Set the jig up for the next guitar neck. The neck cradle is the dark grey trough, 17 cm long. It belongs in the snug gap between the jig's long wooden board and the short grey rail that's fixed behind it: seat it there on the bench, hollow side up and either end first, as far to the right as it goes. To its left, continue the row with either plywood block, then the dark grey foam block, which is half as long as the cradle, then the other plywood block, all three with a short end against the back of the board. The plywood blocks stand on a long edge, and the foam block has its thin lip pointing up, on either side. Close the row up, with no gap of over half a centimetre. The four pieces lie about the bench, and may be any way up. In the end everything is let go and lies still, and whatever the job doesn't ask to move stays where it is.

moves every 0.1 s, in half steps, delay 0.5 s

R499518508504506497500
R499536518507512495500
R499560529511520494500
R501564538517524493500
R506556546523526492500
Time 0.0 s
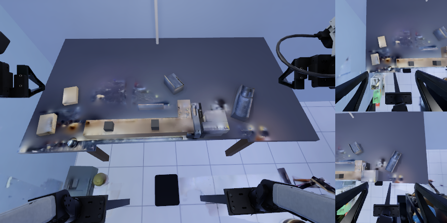C561 R587575315498588548600501501098 L412576311500587549600499501098

R512552553527530491500
R513550557529530493500
R513554559529530493500
R511532549528526495500
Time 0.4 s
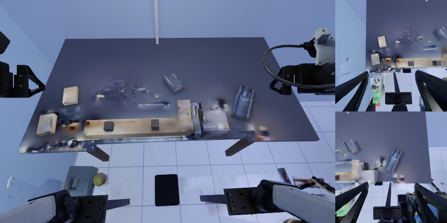C561 R585584316501589546600500498098 L412576311500587549600499501098

R511530551528526495500
R510532553530526496500
R510552553528528497500
R510538543522522498500
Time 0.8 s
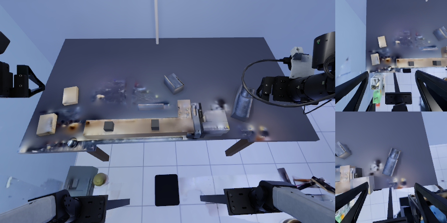C561 R585600321510586550599497486098 L412576311500587549600499501098

R511540547522522498500
R510542551524522498500
R507558550522522498500
R508546541518518499500
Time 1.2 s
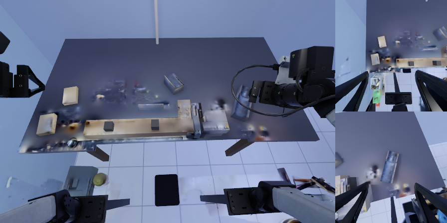C561 R585608325516582555597497477098 L412576311500587549600499501098

R510532541520516498500
R510520541520514498500
R507524535518512499500
R505526529514510497500
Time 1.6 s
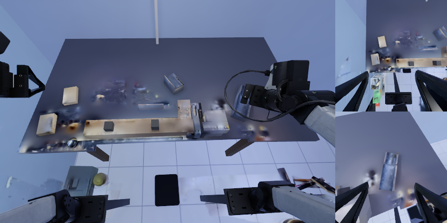C561 R586618330521579558595498468098 L412576311500587549600499501098

R504520524512508498500
R504508522510508498500
R505506517510506498500
R505508513508506499500
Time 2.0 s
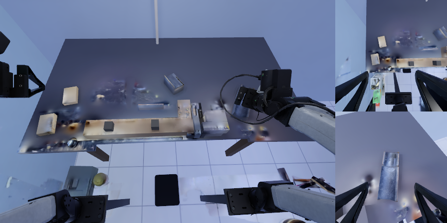C561 R586628335525576560593500462098 L412576311500587549600499501098

R506512511506504499500
R506516511504504497500
R506518511504504497500
R506512509
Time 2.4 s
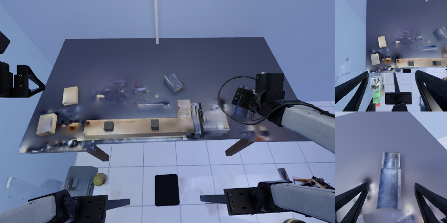C561 R587631337526575561592501460098 L412576311500587549600499501098

R507506505504504497500
R507500505504504497500
R507500503
R508502501
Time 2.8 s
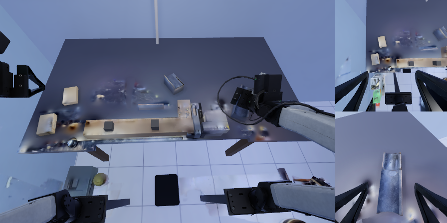C561 R587632338526574562592501460098 L412576311500587549600499501098

R508502501
R508502501
R506502501
R506502501
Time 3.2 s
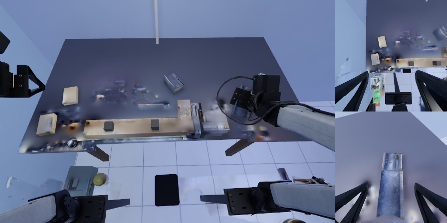C561 R586633339526574563592502460098 L412576311500587549600499501098

R506502501
R506502501
R506504499
R504504499
R504504499
hold
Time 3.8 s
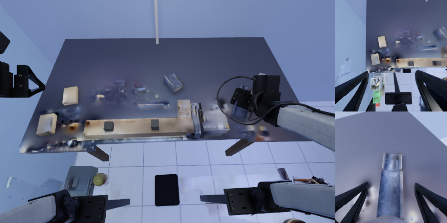C561 R587633339526573563592502460098 L412576311500587549600499501098

hold
hold
R506518511
R508536521
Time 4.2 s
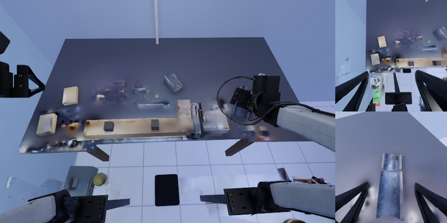C561 R587634339527573563591501460098 L412576311500587549600499501098

R509548525500502502500
R511548524
R509534525
R505524526506500501500
R502510520506498501500
R501500514506498501500
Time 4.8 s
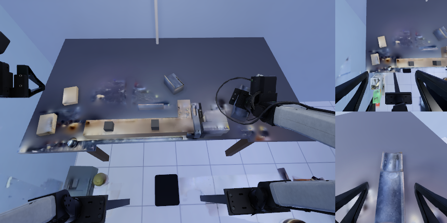C561 R587638340528574562591500459098 L412576311500587549600499501098

R502494510504498501460
R501494506502498502460
R501498504500498502460
R499498504500498502460
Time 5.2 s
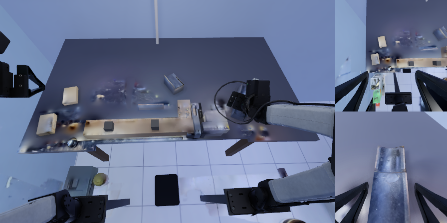C561 R589645343529574560591500458098 L412576311500587549600499501098

R499498504500498502460
R499498504500498502460
R499498504
R499498504
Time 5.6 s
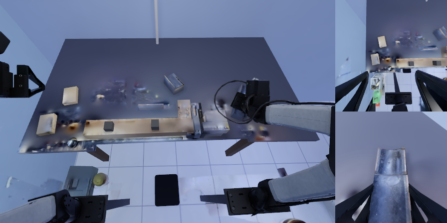C561 R589645344529573562590501457062 L412576311500587549600499501098

R499474504
R497450505502496502490
R481414508513494502490
R466380512524492500490
R434358531538488499490
R406352544549484499490
R403374545545486502490
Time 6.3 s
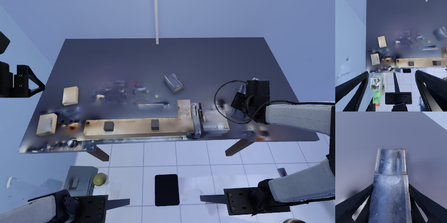C561 R589645344529574561590501457062 L412576311500587549600499501098

R412392541541490503490
R425398543540496505490
R448404540538500505490
R445406543536500508490
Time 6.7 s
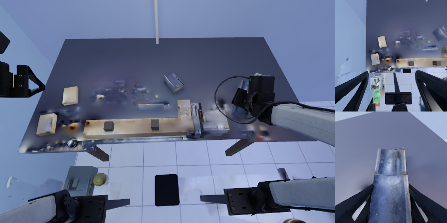C561 R583634343525570567593503462062 L412576311500587549600499501098

R437410544536498508490
R419412546534494510490
R432422541532494508490
R432428539528496509490
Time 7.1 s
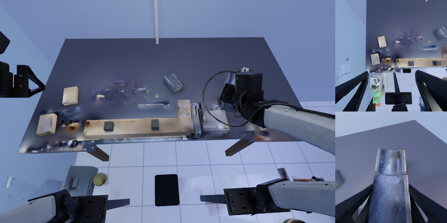C561 R569627346517563576596507473062 L412576311500587549600499501098

R430430539526496509490
R414426542527494511490
R427430536527494511490
R429432536525496512490
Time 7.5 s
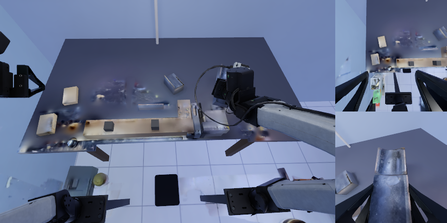C561 R559622349512557581597510479062 L412576311500587549600499501098

R427436536522496510490
R410436541522494510490
R425438534520494510490
R427442532518496511490
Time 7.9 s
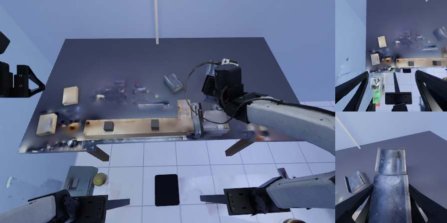C561 R548619352506554584598512485062 L412576311500587549600499501098

R427444532516496511490
R411446535514494510490
R425452524512494508490
R427458522509494506490
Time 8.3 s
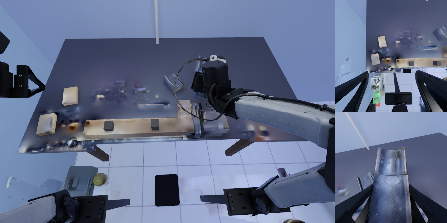C561 R536618356500552585599514491062 L412576311500587549600499501098

R427466524507494505490
R412468531505492503490
R425468522505494503490
R424470518503494504490
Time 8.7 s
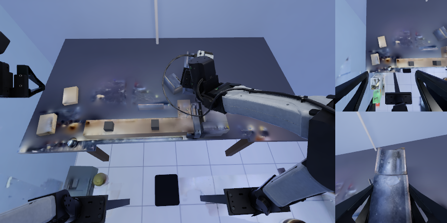C561 R525616360495550586599516496062 L412576311500587549600499501098

R424474518500494502490
R411478525500492500490
R428478517500492502490
R429488511498492498490
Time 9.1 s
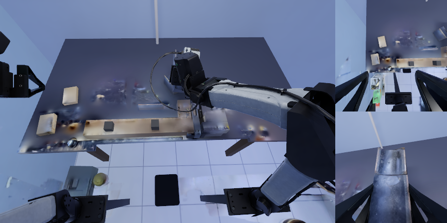C561 R514616363491552585599516501062 L412576311500587549600499501098

R427494514493492497490
R410498521493492495490
R427494510496492499490
R431506503491492496490
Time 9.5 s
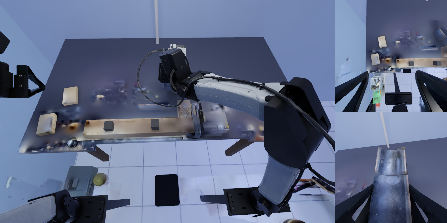C561 R503618366488554583599514505062 L412576311500587549600499501098

R435516502486494492490
R427518514486494492490
R442514505489496494490
R458522494489496494490
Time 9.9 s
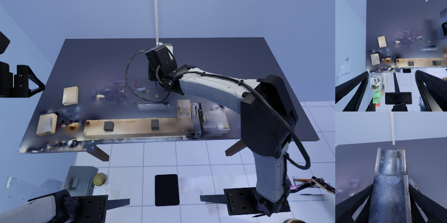C561 R492621370487559580599511508062 L412576311500587549600499501098

R472522489489498494490
R473516495493498495490
R473510497495500497490
R473504497496500499490
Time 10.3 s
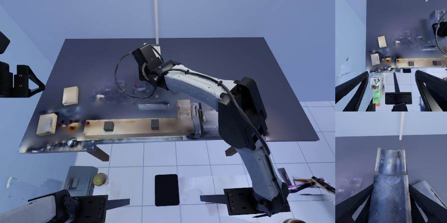C561 R483626373487565575599507511062 L412576311500587549600499501098

R477492494
R480488493
R484486493502500502490
R481490495
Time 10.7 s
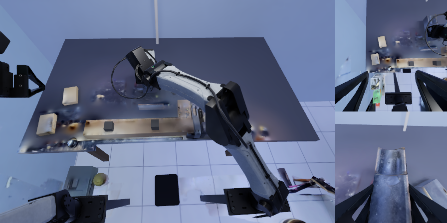C561 R480633373490571570599502512062 L412576311500587549600499501098

R481494497502498502490
R479496498
R481488497
R482480499505500505490
